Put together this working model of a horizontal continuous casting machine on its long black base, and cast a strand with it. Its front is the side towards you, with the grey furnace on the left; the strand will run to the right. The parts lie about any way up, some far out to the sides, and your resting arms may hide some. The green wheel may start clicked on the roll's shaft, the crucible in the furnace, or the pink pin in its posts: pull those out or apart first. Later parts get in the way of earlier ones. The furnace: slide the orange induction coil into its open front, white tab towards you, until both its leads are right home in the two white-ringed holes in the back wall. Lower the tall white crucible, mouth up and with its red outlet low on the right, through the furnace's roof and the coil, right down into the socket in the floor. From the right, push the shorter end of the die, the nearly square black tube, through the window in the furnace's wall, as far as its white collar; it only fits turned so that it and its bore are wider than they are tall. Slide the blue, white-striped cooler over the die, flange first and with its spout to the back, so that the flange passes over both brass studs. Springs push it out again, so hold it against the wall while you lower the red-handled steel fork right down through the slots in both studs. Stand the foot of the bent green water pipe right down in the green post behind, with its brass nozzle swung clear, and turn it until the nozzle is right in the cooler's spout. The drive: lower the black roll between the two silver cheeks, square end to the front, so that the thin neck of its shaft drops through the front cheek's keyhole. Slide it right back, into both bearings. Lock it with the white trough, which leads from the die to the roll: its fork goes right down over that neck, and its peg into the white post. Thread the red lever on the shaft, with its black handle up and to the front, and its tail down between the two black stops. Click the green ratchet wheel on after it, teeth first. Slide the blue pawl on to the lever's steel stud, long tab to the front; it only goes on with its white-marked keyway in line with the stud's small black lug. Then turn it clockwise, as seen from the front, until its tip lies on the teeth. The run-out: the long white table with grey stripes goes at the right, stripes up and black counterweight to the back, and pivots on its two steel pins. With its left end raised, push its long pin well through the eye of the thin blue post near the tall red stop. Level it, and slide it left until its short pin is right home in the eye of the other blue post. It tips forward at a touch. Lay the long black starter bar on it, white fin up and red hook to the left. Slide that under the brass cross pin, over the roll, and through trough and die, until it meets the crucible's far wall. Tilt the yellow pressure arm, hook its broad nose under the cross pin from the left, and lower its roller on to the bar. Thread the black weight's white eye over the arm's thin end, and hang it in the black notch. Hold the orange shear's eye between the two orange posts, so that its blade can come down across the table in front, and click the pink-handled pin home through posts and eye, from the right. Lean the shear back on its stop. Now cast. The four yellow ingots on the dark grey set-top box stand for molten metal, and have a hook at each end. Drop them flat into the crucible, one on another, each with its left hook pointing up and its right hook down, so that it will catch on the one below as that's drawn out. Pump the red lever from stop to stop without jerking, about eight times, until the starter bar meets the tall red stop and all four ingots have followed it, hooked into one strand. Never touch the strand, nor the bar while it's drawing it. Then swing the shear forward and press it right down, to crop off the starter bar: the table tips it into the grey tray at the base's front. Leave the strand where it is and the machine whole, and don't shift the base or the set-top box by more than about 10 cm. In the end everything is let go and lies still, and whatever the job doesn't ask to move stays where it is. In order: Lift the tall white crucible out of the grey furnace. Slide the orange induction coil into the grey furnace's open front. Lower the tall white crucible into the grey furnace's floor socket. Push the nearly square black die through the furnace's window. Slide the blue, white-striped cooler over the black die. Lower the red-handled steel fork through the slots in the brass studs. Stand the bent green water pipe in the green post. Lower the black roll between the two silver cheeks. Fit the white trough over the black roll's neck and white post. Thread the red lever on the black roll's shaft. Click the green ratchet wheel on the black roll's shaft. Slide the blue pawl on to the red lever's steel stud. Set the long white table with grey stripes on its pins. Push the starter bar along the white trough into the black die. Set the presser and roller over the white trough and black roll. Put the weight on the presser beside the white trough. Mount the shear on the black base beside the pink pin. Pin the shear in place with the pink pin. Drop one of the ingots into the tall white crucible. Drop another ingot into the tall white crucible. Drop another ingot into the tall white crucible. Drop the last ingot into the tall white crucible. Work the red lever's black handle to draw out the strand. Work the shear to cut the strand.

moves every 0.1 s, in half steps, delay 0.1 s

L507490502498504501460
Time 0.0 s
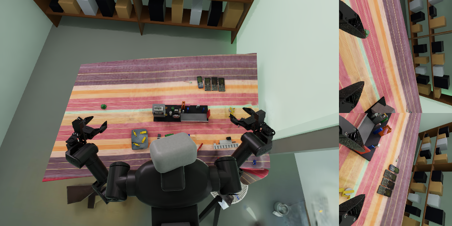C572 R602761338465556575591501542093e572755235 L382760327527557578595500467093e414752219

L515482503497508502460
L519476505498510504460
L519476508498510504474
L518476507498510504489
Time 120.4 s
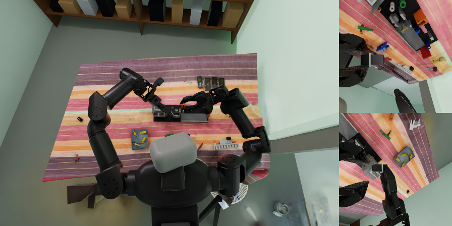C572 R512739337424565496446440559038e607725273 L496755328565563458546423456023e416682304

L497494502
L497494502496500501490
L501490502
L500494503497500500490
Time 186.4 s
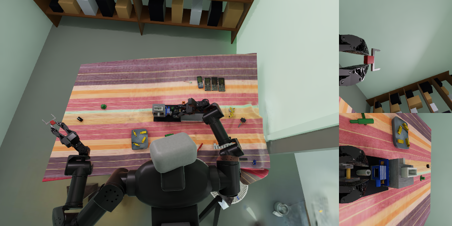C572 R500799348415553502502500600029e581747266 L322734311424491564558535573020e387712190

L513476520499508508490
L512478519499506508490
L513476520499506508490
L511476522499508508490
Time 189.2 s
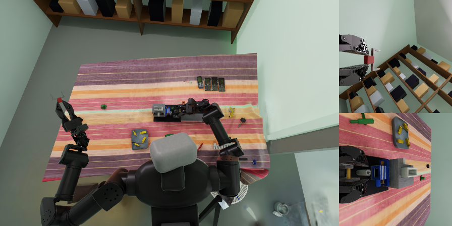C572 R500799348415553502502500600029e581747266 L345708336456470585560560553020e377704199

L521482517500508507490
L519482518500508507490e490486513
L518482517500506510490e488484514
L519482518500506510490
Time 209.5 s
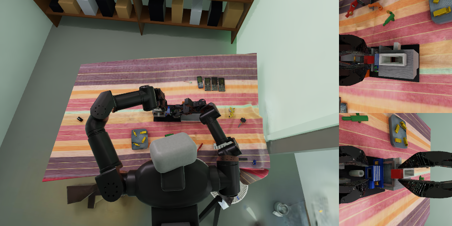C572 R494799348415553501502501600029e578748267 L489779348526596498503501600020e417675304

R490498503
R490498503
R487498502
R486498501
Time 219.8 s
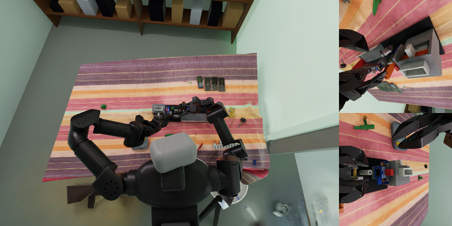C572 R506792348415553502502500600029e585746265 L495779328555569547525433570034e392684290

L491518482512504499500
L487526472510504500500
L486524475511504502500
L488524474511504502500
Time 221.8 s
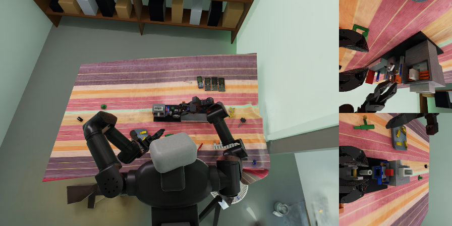C572 R506792348415553502502500600029e585746265 L484794309566547559533412534034e404695298

L479520479505508504500
L480516480507508502500
L480516480507508502500e526512511
L481518479507508502500e532512513
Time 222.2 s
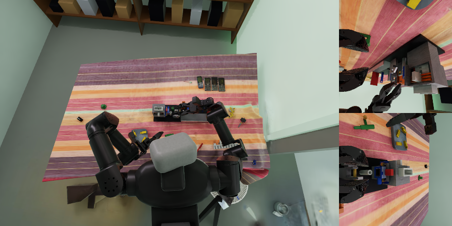C572 R506792348415553502502500600029e585746265 L481797305569544557535410528034e407697299

L483518478505508504500
L483516481504506502500
L485512484504506502500
L486512485504506502500e520510507
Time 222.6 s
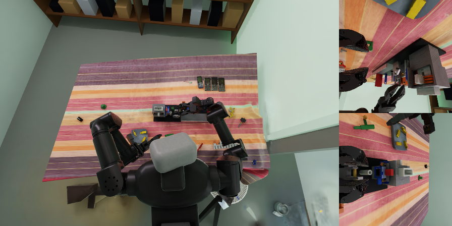C572 R506792348415553502502500600029e585746265 L478799301571543555537410523034e411700300

L486510485504506502500e523510507
L488512487504508502500
L487510490504506502500
L490508490
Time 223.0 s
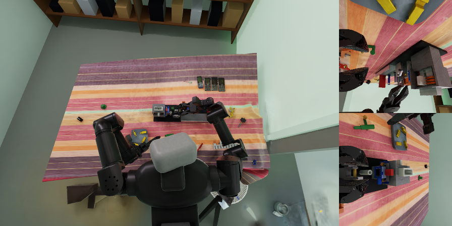C572 R506792348415553502502500600029e585746265 L475801298573542554538409518034e413701301

L493508490501504502500
L491508492
L492506493503504500500
L492504493e512508503
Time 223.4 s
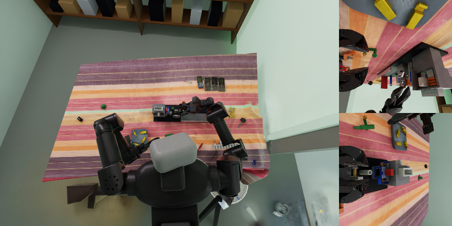C572 R506792348415553502502500600029e585746265 L474802296574541552539409516034e413703300

L494506495503504500500e512506503
L495506494
L494506495
L494506495501502502500
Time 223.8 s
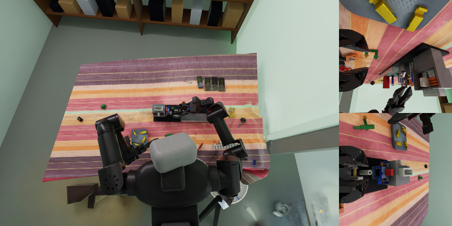C572 R506792348415553502502500600029e585746265 L473803295576541551539409515034e415704300

L494506495504504502500
L494504495
L494504495
L494504495501504502500
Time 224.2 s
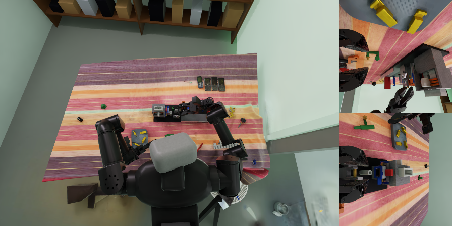C572 R506792348415553502502500600029e585746265 L472804294576540551540409513034e414705300

L494504495
L490504500
L496502501
L498502501
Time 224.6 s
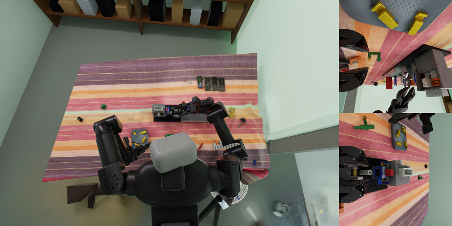C572 R506792348415553502502500600029e585746265 L471804293577541549540409512034e412705299

hold
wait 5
L509506508
L518510514
L525512516
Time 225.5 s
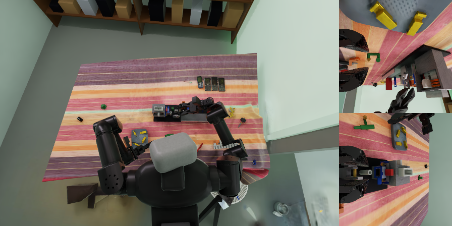C572 R506792348415553502502500600029e585746265 L471805294577541550541409511034e412706299

L525512513e536510511
L524512515e536510511
L522506509
L517508509
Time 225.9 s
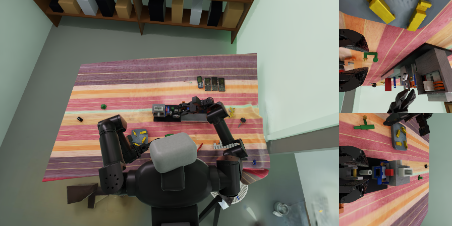C572 R506792348415553502502500600029e585746265 L476807297577541550541409511034e417707300

L521512511
L524512515
L524512515500498500500
L524512515
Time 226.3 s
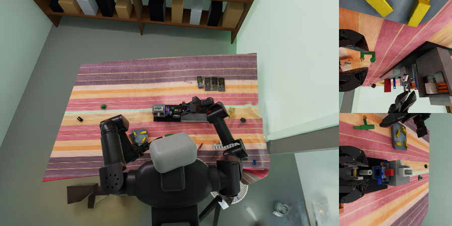C572 R506792348415553502502500600029e585746265 L480809299577541550541409511034e419708301

L517508509
L517508509
L520512513
L527510515
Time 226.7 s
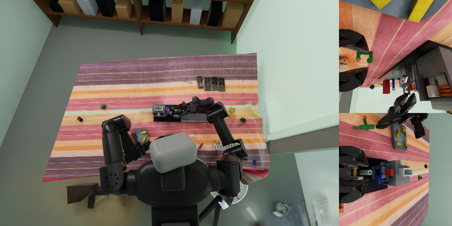C572 R506792348415553502502500600029e585746265 L483811302576541550541410512034e421709301

L517506509
L512506506e498506497
L513510508e496506495
L512506509
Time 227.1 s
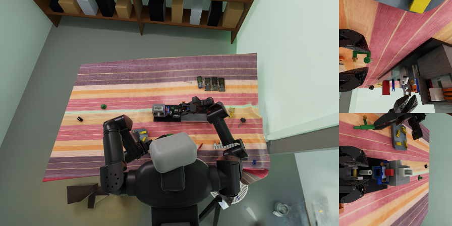C572 R506792348415553502502500600029e585746265 L487813304576541550541410511034e422710301

L512504506
L507502502499500498466
L504500499499500498466
L502500499500500500475
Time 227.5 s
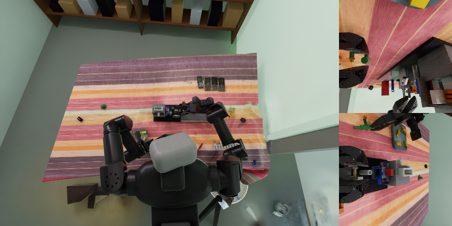C572 R506792348415553502502500600029e585746265 L488814305576541550540409512020e422711300

L500502500500500500486
L500502500500500500486
L499502498500500500486
L499490498
L499478498
L500478500
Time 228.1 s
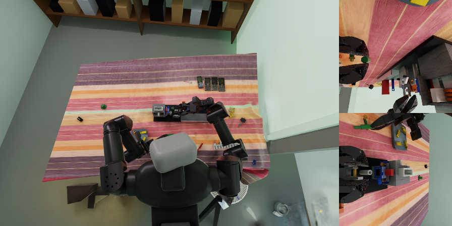C572 R506792348415553502502500600029e585746265 L489812305577540550540409511015e422710301

L498478501
L497474500
L497470500
L497470500
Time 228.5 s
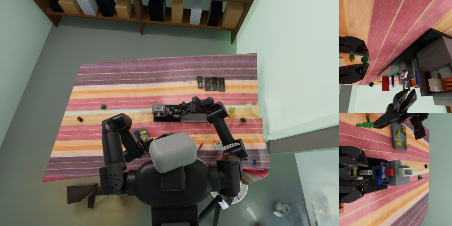C572 R506792348415553502502500600029e585746265 L489807305577540550540409511015e421706302

L497480500
L497480500
L497476500
L498470501
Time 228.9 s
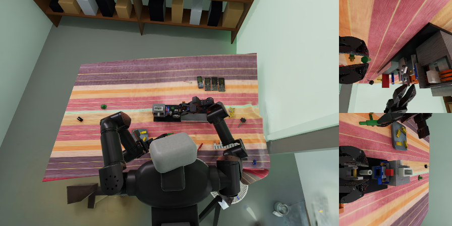C572 R506792348415553502502500600029e585746265 L489803305577540550540409511015e421703303

L497468500
L497468500
L497478500
L498490501
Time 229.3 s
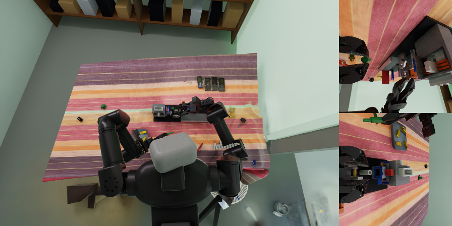C572 R506792348415553502502500600029e585746265 L489797305577540550540409511015e420698304

hold
hold
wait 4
R507492500506502501500 L500492507496494498490
R515482496510506503500 L501486514494488495490
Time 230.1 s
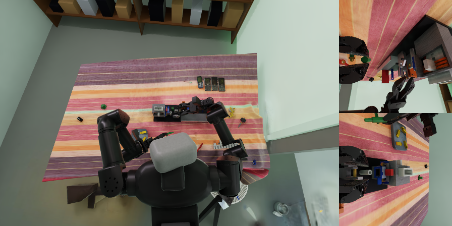C572 R506792348415553502502500600029e586746264 L488796305576541551540409512015e419697304

R519478495511508504500 L506480518494486492490
R521478494511508504500 L507480520494486492490
R519480495511508504500 L507482520495488494490
R519482495511508504500 L506482521495488494490
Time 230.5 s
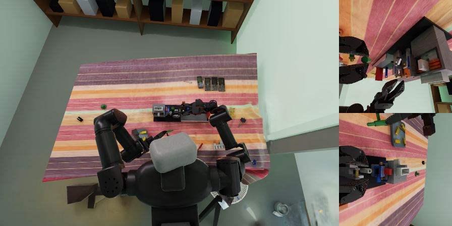C572 R509788347414550510508492599029e589746258 L489793308573540556535408520015e416695303

R521482494511506504500 L505480519492486493490
R524482492511508504500 L506478521492486493490
R525484493512508506500 L509478521494486492490
R520488493511506504500 L506482518495488494490
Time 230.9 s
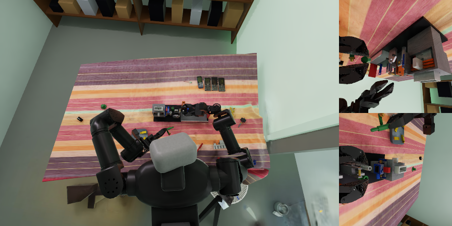C572 R513784346413546519513485598029e592746251 L489790312569540561529408527015e412693302

R524494495510508503500 L507484515495488494490
R528494494510508503500 L506484518494488492490
R531500491508508504500 L507484520494488492490
R530500493511508504500 L505484519494486492490
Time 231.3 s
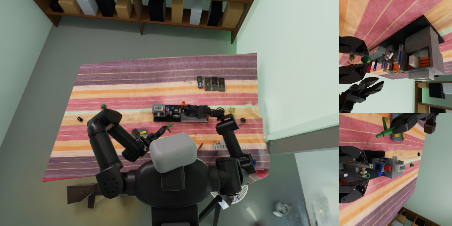C572 R518782345413542526518478596029e594746244 L490787316565540565523409533015e409693301

R530500493511508504500 L506482518494486492490
R531506491508508504500 L509484516494488492490
R532508493508508504500 L509486516494490492490
R530508493510508503500 L507488515494488492490
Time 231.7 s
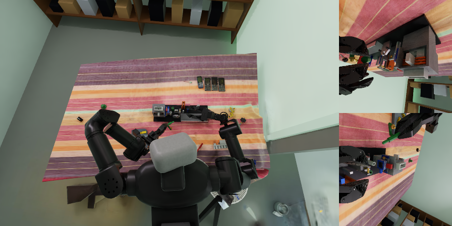C572 R524782343413537534524471593029e595746238 L490784319561540569515409539015e407693299

R530508493510508503500 L507488515494488492490
R530510493508508504500 L508486514497488492490
R526510495505506504500e488506481 L507488512498490494490
R519516495505506504500e483508485 L506490511495492494490
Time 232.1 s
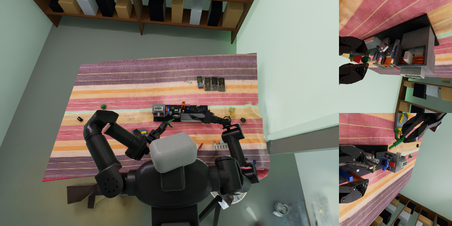C572 R529783342414532540529466589029e595746233 L491782322556540573508410543015e405694298

R518520497508506504500 L505490514495490494490
R519526495508508504500 L507488515495488494490
R520528497508508504500 L508488517496490491490
R519528495508508504500 L507488515496490491490
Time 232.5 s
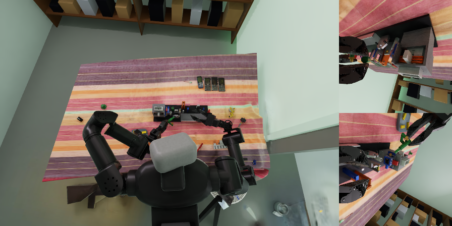C572 R533786341415527545533461586029e592747231 L492780325553540575501412547015e404695297

R516524498507506502500 L504492515495490494490
R516524498507506502500 L507492515498490494490
R516526501508508504500 L505492516498490494490
R516528501508508504500 L504492515495490494490
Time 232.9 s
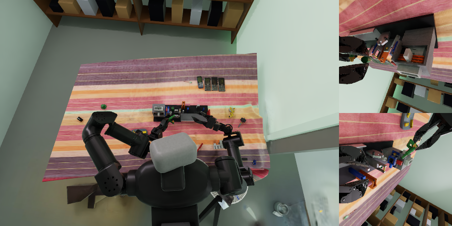C572 R536791340417523550538457582029e590748231 L493779327549540577493413549015e403696297

R513526500507506502500 L503490518495488494490
R514526502510506503500 L505492516497488492490
R514524502510508503500 L505492516497490492490
R510518503504506502500 L503496510496494495490
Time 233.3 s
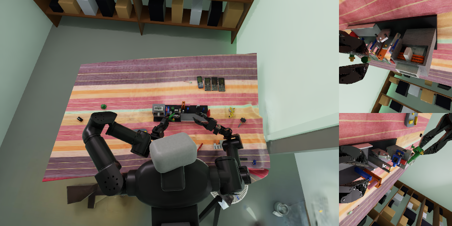C572 R539796339418518555542452577029e587750233 L493777330545541579486415551015e403698296

R504506502 L505490519497488492490
R501498504 L505488524493480488490
L509484528492480486490
L507484530491480484490
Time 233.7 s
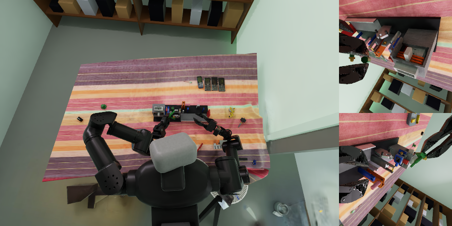C572 R540798339419517557543452576029e586751234 L494776333540542582476419553015e403700296

R500498503 L506484531491476484490
R500498503 L506486528492478486490
L509486528492480486490
L505486529491478484490
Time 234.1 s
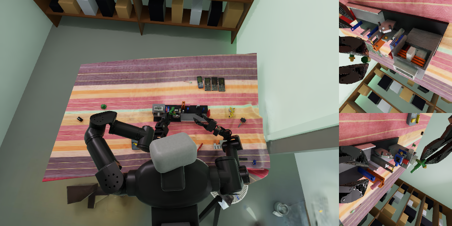C572 R540798339419517557543452576029e586751234 L494774338531544584460426554015e404702296

L505486526493480485490
L507488525493480485490
L504490525491478484490
L505488524493480488490
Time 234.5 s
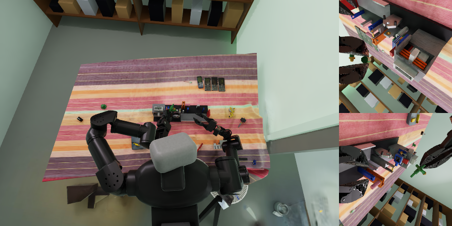C572 R540798339419516557544451576029e586751234 L495772343523547585445434551015e405704296

L504488522493482488490
L503492520492482486490
L501492522493480488490e508518497
L502494516494486492490e508516497
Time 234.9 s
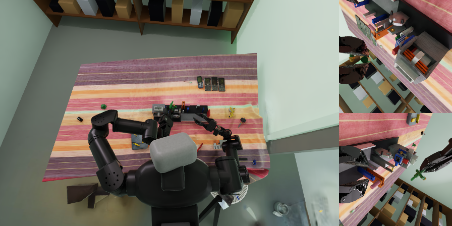C572 R540798339419516557544451576029e586751234 L495770346516550585433442547015e407706296

L504494512494488492490
L501494514494486489490
L502494516494486489490
L500496513494486492490
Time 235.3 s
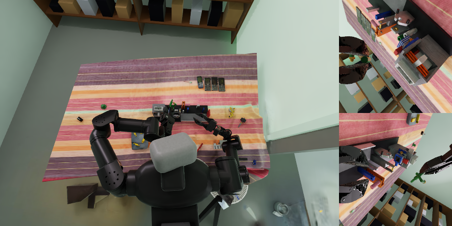C572 R540798339419516557544451576029e586751234 L495769349511553584425449542015e408708296

L500496510497490492490
L502496509497490492490
L498498511495488494490
L500496513495488494490
